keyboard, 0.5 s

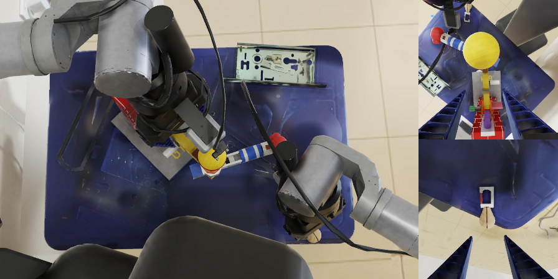R 221 1091 17, 13 96 -24, 82 3 57, 52. L -39 854 173, 25 94 -24, -72 1 -70, 60. Camera 1166, 0 98 18, 100 0 0

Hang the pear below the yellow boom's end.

R> d3 f12 s2 k2 e1 j3
